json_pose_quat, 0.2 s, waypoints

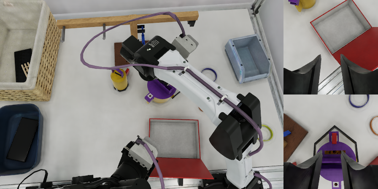R 373 -112 159, 44 -55 -71, -79 -61 -2, 32. L 106 -10 177, 61 -55 -57, -63 -77 6, 34. Camera 68 -4 811, 33 -1 -94, -7 -100 -1
{"right": {"position": [0.373, -0.112, 0.159], "rotation": [0.162, 0.828, -0.408, 0.348], "gripper": 0.032}, "left": {"position": [0.106, -0.010, 0.177], "rotation": [0.182, 0.838, -0.285, 0.429], "gripper": 0.034}}

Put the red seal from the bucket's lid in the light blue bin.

{"right": {"position": [0.369, -0.115, 0.162], "rotation": [0.170, 0.830, -0.402, 0.348]}, "left": {"position": [0.136, -0.022, 0.194], "rotation": [0.239, 0.786, -0.300, 0.485]}}
